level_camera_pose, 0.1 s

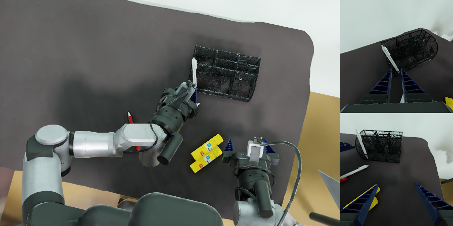R 246 1188 92, 4 60 80, 100 -1 -4, 103. L 68 1176 263, 46 52 72, 83 4 -55, 27. Camera 1278, 0 99 15, 100 0 0
R562797273504560580600499496103 L517794316546552572583504445027

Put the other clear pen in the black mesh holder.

L518795314547562563578506437028
